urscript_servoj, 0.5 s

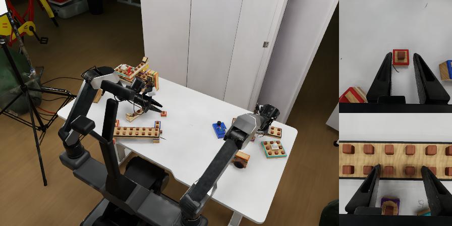R joints -12 147 -111 18 15 -19, 578 -409 34, 63 15 -76, 22 -98 0, 61. L joints -18 129 -55 -35 -36 24, 421 92 53, 42 -75 -50, -87 -49 1, 35. Camera -457 -517 1042, 61 38 -69, 53 -85 0
servoj([-0.2127, 2.5733, -1.9411, 0.3144, 0.2649, -0.3368]) # right
rq_move(90) # right
servoj([-0.3152, 2.2566, -0.9529, -0.6050, -0.6282, 0.4260]) # left
rq_move(161) # left

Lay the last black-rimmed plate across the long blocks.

servoj([-0.2090, 2.5758, -1.9458, 0.3154, 0.2635, -0.3357]) # right
rq_move(92) # right
servoj([-0.3033, 2.2257, -0.9444, -0.5874, -0.6365, 0.4400]) # left
rq_move(158) # left
